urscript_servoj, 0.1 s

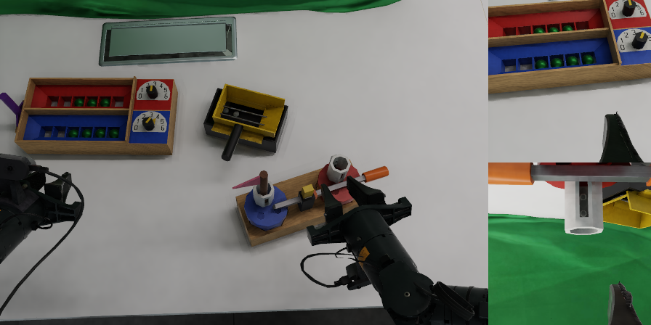R joints 72 65 -30 -76 52 -71, 222 -110 188, 84 23 -49, -26 97 1, 34. L joints 30 49 -37 -39 48 55, 249 309 215, 73 -13 -67, -18 -98 -1, 33. Camera -13 15 858, 39 2 -92, -4 -100 -4
servoj([1.2566, 1.1291, -0.5183, -1.3322, 0.9130, -1.2455]) # right
rq_move(169) # right
servoj([0.5155, 0.8489, -0.6467, -0.6810, 0.8340, 0.9584]) # left
rq_move(170) # left

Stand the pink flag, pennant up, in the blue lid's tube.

servoj([0.9110, 1.0480, -0.4816, -1.3929, 0.6114, -1.4094]) # right
rq_move(166) # right
rq_move(168) # left
